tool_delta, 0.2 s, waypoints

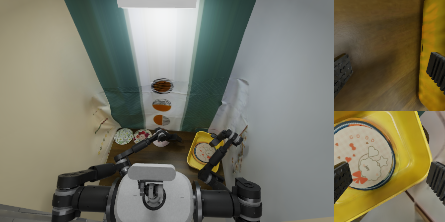R 378 1100 580, -1 95 30, 77 -18 62, 80. L 96 1211 633, 59 80 8, 78 -54 -32, 80. Camera 1276, -1 77 63, 100 1 0

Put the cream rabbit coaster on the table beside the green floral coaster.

R501501498500500500500 L490564532492500500500
